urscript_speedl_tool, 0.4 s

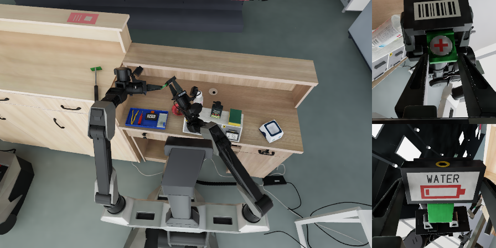R -75 730 674, -50 -55 67, -29 83 47, 76. L -134 727 642, 97 15 19, 24 -82 -52, 30. Camera 1104, -1 86 51, 100 1 0

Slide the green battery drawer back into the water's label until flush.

speedl(in_tool([0.000, 0.000, 0.000, 0.00, 0.00, 0.00]), a=5) # right
rq_move(170) # right
speedl(in_tool([0.010, -0.004, 0.019, 0.00, 0.00, -0.03]), a=5) # left
rq_move(255) # left
